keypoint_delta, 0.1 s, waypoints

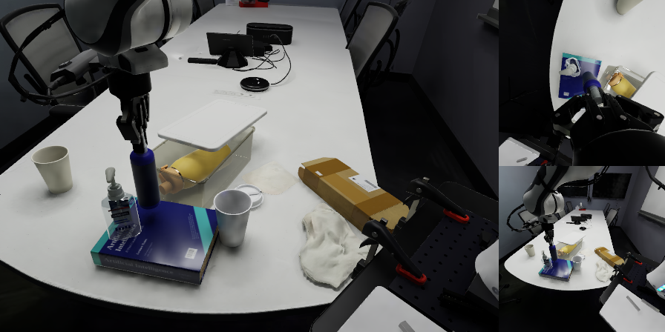R -207 368 591, 0 100 -1, 0 1 100, 24. Camera 610, 3 57 82, 100 -5 0

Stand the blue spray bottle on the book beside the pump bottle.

R490525505500500528500499479
